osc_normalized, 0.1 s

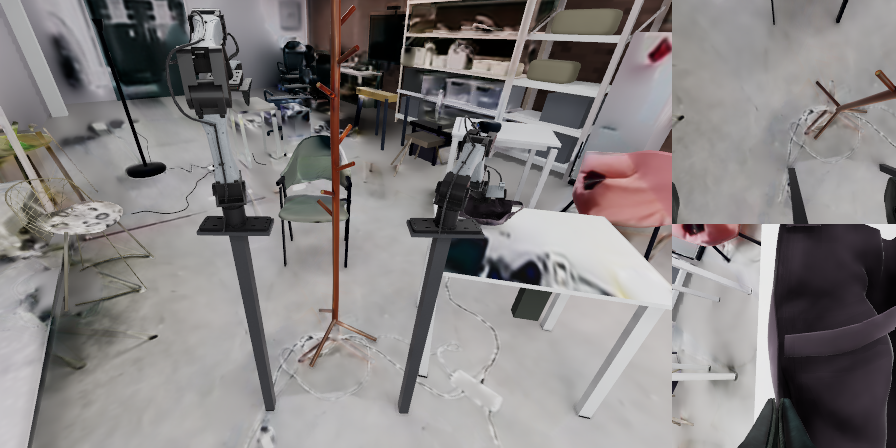R 501 -684 852, 45 -71 -55, -69 12 -72, 3. L 281 353 1307, 46 0 -89, -2 -100 -1, 98. Camera -796 14 1518, 85 0 -53, 0 -100 1

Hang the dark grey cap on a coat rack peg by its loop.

[-0.026, 0.005, 0.012, 0.003, 0.013, -0.007, 1.00, 0.000, 0.000, 0.000, 0.000, 0.000, 0.000, -1.00]
